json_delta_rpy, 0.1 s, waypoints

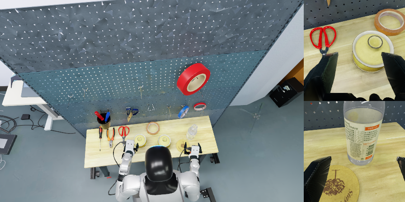R 269 -251 84, 95 -12 -28, -12 -99 0, 82. L 279 161 134, 80 -14 -58, -19 -98 -3, 57. Camera -92 25 1321, 51 -1 -86, -5 -100 -2

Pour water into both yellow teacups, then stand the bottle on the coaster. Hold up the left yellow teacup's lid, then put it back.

{"right": {"position": {"x": -0.2, "y": 0.1, "z": 0.0}, "rotation": {"roll": -0.2, "pitch": 0.2, "yaw": -0.1}}, "left": {"position": {"x": 9.1, "y": -23.3, "z": -1.3}, "rotation": {"roll": -1.0, "pitch": -0.3, "yaw": -2.0}}}
